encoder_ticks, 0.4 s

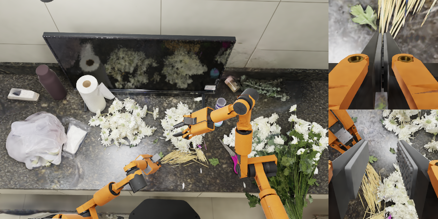R joints 154 -96 -98 -81 50 125 -42, 446 -21 268, 2 58 -81, 100 -3 0, 29. L joints -93 -98 153 -120 7 105 -11, 368 53 25, 27 -30 -91, -75 -67 0, 1. Camera 74 38 1315, 40 0 -91, 4 -100 2
3805,955,935,1130,2617,3466,1572,29,987,935,3784,686,2128,3243,1918,1

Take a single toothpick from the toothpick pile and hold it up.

3826,949,943,1139,2620,3481,1583,29,938,935,3753,668,2032,3276,2005,0
